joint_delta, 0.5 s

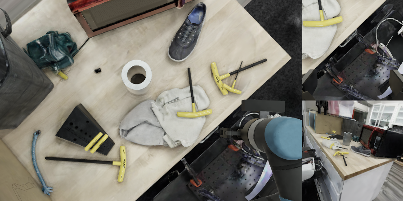R joints -206 -116 106 -80 -90 18, 330 -12 308, 1 -1 -100, -70 -72 0, 85. Camera 508 161 1154, 7 -5 -100, -67 -74 -1

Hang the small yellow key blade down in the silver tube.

R405634588284501536500
